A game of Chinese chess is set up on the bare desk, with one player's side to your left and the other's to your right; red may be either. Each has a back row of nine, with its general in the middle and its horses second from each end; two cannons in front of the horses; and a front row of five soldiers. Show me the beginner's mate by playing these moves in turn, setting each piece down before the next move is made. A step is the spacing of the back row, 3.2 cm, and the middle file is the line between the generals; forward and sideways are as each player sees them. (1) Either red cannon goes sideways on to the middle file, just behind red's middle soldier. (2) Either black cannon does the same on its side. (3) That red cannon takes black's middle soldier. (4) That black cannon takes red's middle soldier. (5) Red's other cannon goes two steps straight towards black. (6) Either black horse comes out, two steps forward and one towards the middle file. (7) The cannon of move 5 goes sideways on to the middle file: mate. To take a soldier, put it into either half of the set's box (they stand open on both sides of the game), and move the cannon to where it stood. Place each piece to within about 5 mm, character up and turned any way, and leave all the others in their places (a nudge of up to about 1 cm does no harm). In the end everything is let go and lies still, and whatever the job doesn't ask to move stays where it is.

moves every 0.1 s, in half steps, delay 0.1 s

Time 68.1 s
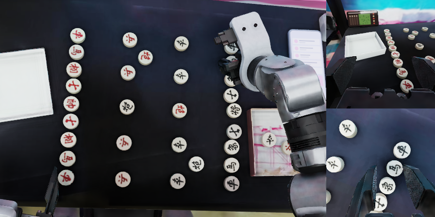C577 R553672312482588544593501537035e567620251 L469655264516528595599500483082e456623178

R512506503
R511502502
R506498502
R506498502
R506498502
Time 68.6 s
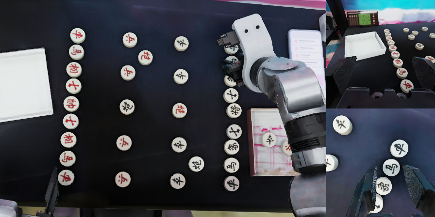C577 R554674312482587545593500537035e567620251 L469655264516528595599500483082e456623178

R506498502
R506498502
R505498503
R504498501
hold
hold
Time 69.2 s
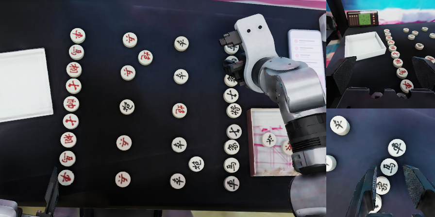C577 R555673312482587546594501535035e567620251 L469655264516528595599500483082e456623178

hold
hold
R500512500
R501524503
R501524503
R500520500
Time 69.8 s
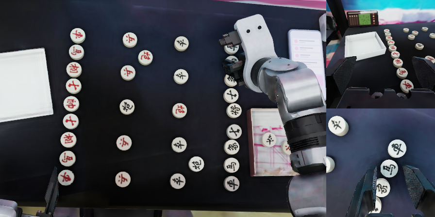C577 R555676313482587546594501535035e566621251 L469655264516528595599500483082e456623178

R500510500
R498506499
R498504499
R497504498
R497504498
hold
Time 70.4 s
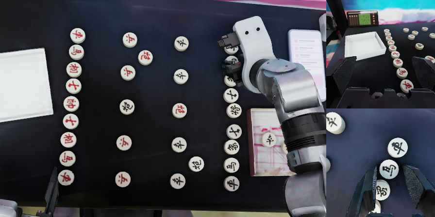C577 R555677313482587546594501535035e566621251 L469655264516528595599500483082e456623178

hold
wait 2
R500500500500500500484
R500502500500500500484
R500502500500500500491
R501500498500500500494
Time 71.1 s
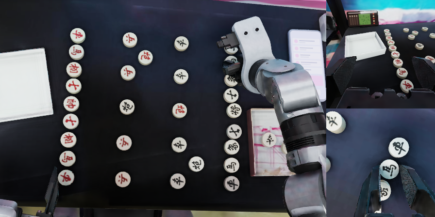C577 R555677313482587546593500535025e565621251 L469655264516528595599500483082e456623178

R501500498497500501494
R501500498497500501495
R503480499498500499488
R501458498
R491458499502492501490
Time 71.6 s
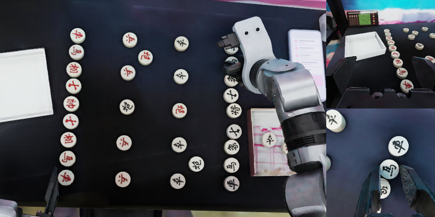C577 R556675312483588544593500536025e566620251 L469655264516528595599500483082e456623178

R483466500502486504490
R467480492501468503490
R457486485502452501490
R447490481503438499490
R444492479503434499490
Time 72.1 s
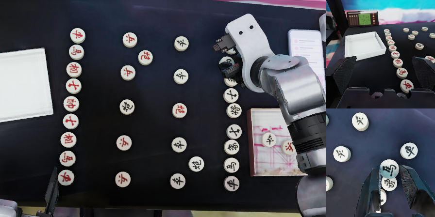C577 R549671309471588538581502558025e568618251 L469655264516528595599500483082e456623178

R444496479502434501490
R450500481502438501490
R466506486503454499490
R475512490503468499490
R487516498502484501505
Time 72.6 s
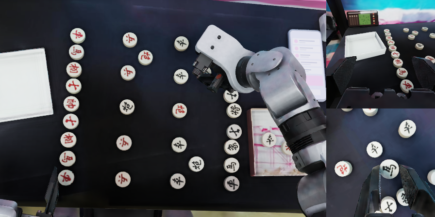C577 R539672305457587524551501586025e567617252 L469655264516528595599500483082e456623178

R494520501502494501500
R501518503
R502516504
R501510506
R502506504
